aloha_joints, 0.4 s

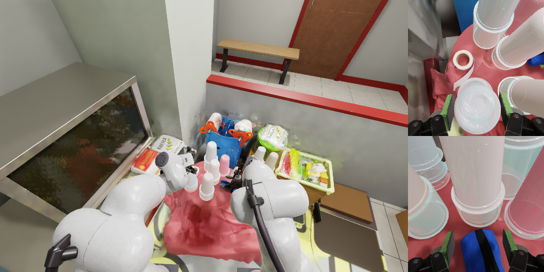R joints 42 25 -38 -139 112 123 -148, 532 -97 65, 43 70 -57, 85 -52 0, 71. L joints -26 -8 11 -149 -36 168 47, 528 126 211, 44 -27 -86, -47 -88 4, 64. Camera -47 26 1111, 69 2 -73, 4 -100 1
[-0.450, -0.133, 0.191, -2.593, -0.620, 2.924, 0.819, 0.73, 0.726, 0.432, -0.670, -2.422, 1.960, 2.152, -2.577, 0.81]

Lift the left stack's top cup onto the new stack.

[-0.450, -0.133, 0.191, -2.593, -0.620, 2.924, 0.819, 1.00, 0.727, 0.427, -0.671, -2.425, 1.959, 2.153, -2.575, 0.80]
